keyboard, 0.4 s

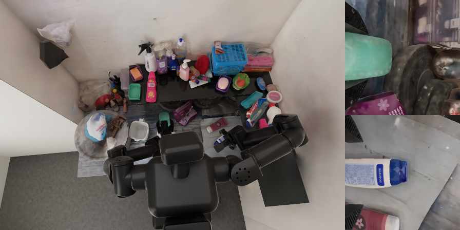R 354 1324 287, 4 98 18, -53 -14 84, 99. L -82 1359 440, -10 59 80, 99 0 13, 78. Camera 1391, -2 94 34, 100 2 0

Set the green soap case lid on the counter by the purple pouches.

R> x1 L> f12 w1 x36
